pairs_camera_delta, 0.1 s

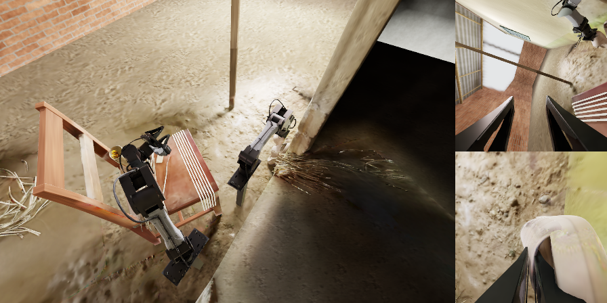R 390 -134 1555, 9 14 99, 83 53 -15, 10. L -285 -86 936, 59 -72 37, 31 62 72, 49. Camera 966, 1 -54 -84

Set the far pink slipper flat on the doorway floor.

R: position x=+4 y=+0 z=-3 rotation rx=-0.2 ry=+1.4 rz=+0.1 grip=-10 | L: position x=+0 y=+0 z=+0 rotation rx=+0.0 ry=+0.0 rz=+0.0 grip=-1
